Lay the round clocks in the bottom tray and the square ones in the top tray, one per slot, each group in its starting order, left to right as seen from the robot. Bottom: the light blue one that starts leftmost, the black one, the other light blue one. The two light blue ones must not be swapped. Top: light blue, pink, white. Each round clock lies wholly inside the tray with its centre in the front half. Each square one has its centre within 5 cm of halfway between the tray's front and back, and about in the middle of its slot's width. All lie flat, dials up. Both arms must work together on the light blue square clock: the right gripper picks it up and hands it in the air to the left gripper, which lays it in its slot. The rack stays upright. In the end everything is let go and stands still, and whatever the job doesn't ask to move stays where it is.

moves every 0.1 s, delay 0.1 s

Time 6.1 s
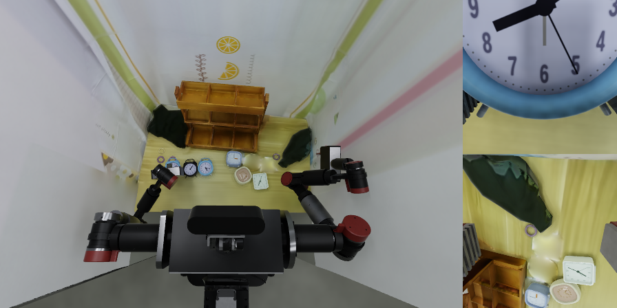C572 R604743319502595530498530405070e566731296 L426798319498599515599500514070e399761255

L513478521
L504493507
hold
hold
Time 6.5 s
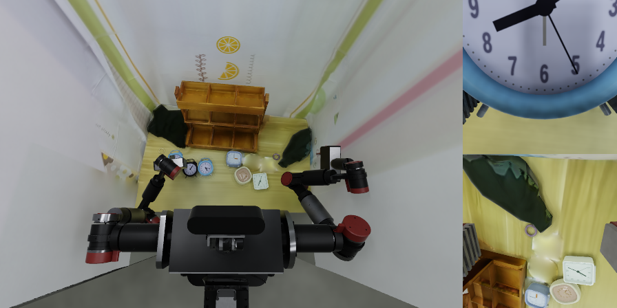C572 R604743319502595530498530405070e566731296 L431789326498599516599500513070e405758266

hold
L503500504e501500502
L511503515502502500490e502498508
L521506528504505500490e503495515
L528508539505506500490e506492523
L534509548506507500490e508488529
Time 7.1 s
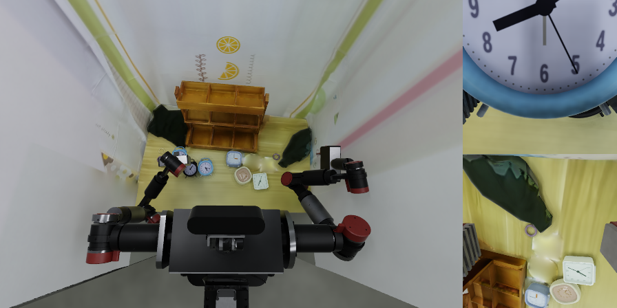C572 R604743319502595530498530405070e566731296 L437792334498598519600500509070e406757271

L536509551506508500490e508485532
L536509554506508499490e509483534
L532509552506507499490e509481532
L529507549506506500490e509480531
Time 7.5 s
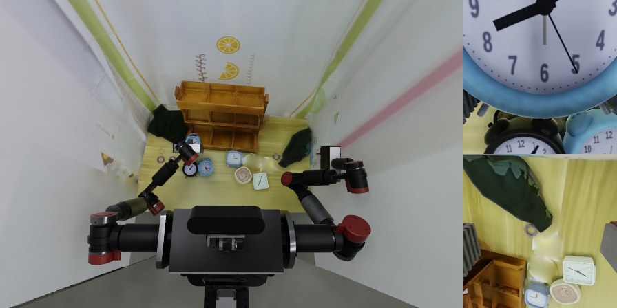C572 R604743319502595530498530405070e566731296 L452797356502596528600499498070e410751284

L523505543506505500490e508481527
L516505536505504500490e506483522
L511502527503503500490e505486517
L506500516e504491510
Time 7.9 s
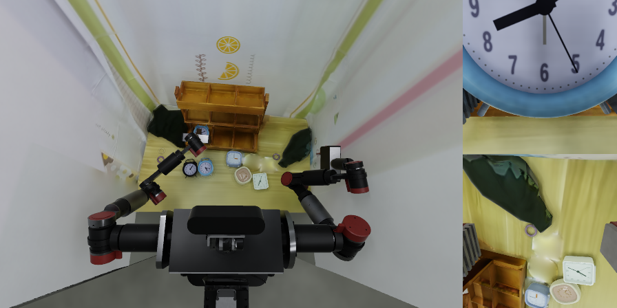C572 R604743319502595530498530405070e566731296 L461800373504594535600499490069e413744294

L502499507e502496504
hold
hold
hold
